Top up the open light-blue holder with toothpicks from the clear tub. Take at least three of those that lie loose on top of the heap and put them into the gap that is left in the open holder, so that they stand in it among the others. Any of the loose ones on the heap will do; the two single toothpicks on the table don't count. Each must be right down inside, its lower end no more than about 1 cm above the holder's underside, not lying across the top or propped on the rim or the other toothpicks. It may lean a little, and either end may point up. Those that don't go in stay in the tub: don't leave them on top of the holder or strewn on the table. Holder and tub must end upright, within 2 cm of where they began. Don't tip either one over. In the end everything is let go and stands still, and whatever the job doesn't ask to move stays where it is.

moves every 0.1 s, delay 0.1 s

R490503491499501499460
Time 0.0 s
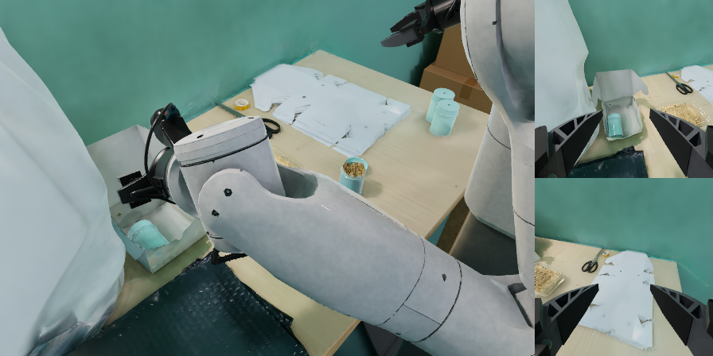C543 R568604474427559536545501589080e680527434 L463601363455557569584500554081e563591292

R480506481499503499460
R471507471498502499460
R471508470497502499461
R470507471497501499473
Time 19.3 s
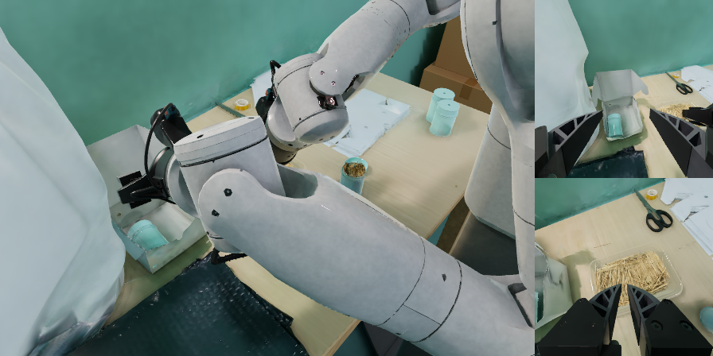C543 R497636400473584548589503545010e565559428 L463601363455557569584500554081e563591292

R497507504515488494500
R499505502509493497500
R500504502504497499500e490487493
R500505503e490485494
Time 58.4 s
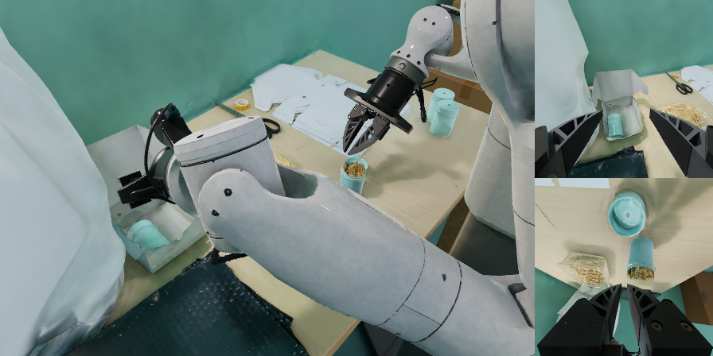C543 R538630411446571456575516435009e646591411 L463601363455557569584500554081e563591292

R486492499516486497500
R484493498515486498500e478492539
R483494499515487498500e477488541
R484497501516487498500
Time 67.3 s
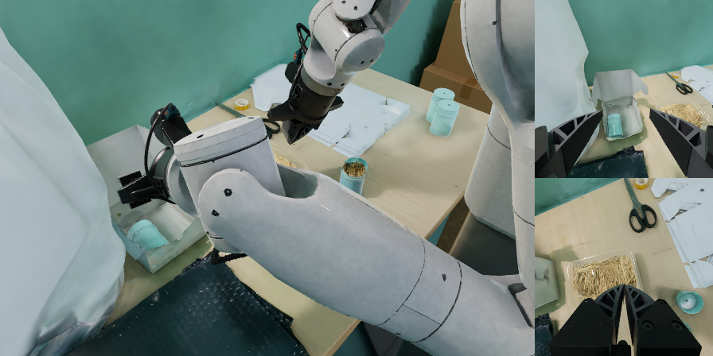C543 R513629413474594522588514545001e580537453 L463601363455557569584500554081e563591292

R518490499485512504500
R518490499485512504500e544518517
R518490499484512503500e546522513
R519491499484513503500
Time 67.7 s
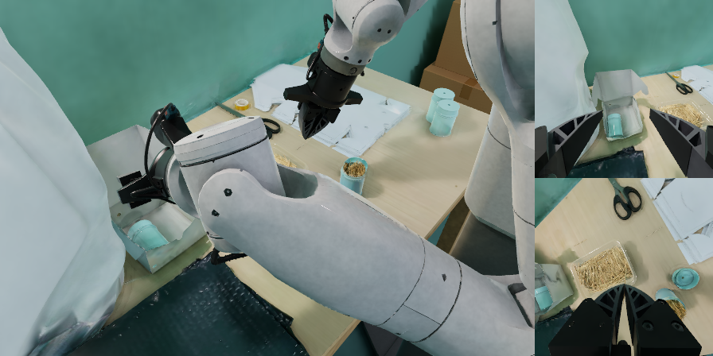C543 R520625412472596506593526526001e595541460 L463601363455557569584500554081e563591292

R518492500485513503500
R518493499485512503500
R517493500485512503500e547521499
R517494501485512503500e548522495
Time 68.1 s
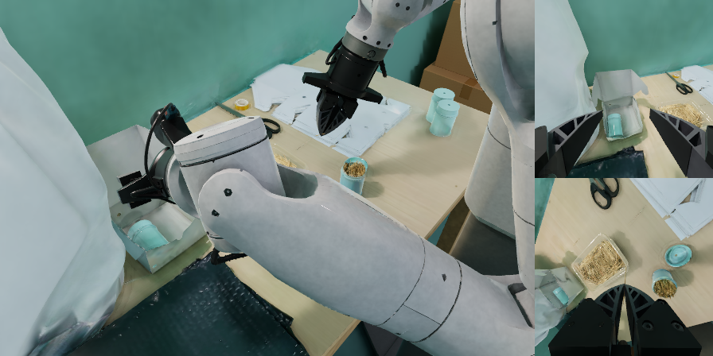C543 R527622411467594490594533503001e612546463 L463601363455557569584500554081e563591292

R516495500485513503500
R515496501485512503500
R514497501485512502500
R513498502486512502500e541517485
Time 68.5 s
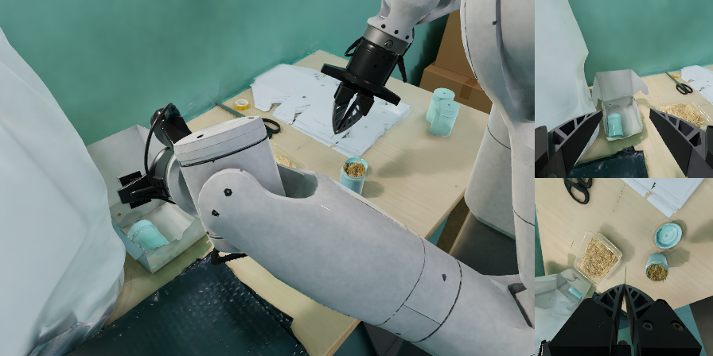C543 R534620411460588474591534476001e632553459 L463601363455557569584500554081e563591292

R511498501486512503500e542527476
R510498501485513503500
R509499502485513503500
R508500501485512503500
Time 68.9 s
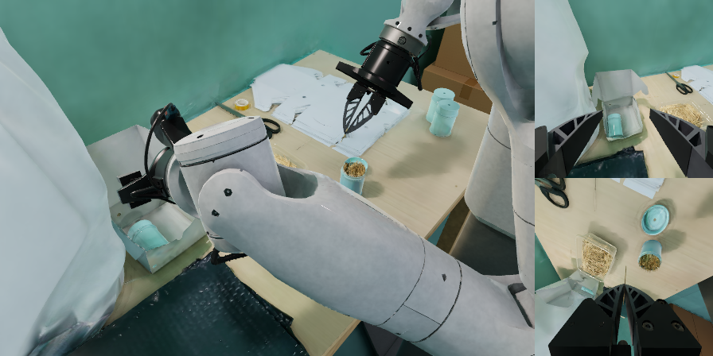C543 R538619410453581465585531457001e645561452 L463601363455557569584500554081e563591292

R506501501485512503500
R504502502485513503500
R503503502485513503500
R503504501485513503500
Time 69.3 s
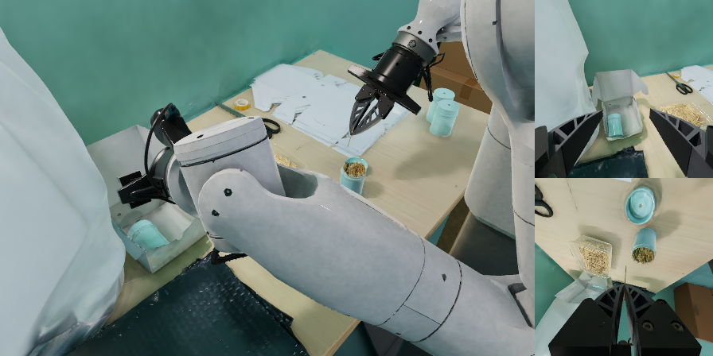C543 R540620410442569457574522436001e657573434 L463601363455557569584500554081e563591292

R502505502485513503500e511526449
R501506502485512502500e506524449
R500504502491508501500
R500504502496504501500
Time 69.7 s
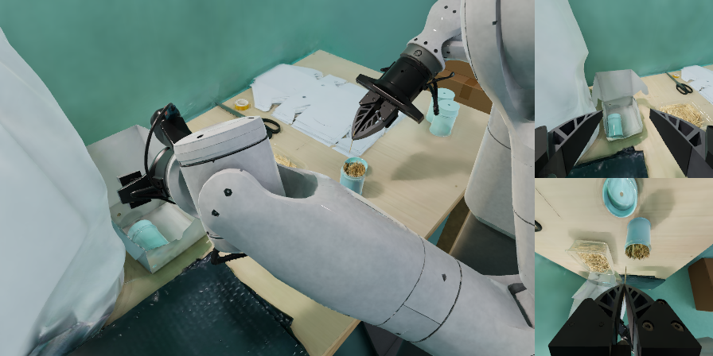C543 R541622409434559454563510423001e660582417 L463601363455557569584500554081e563591292

R500505502498503501500e497510479
R501506502498503500500e494513474
R500505501497503501500
R500504502
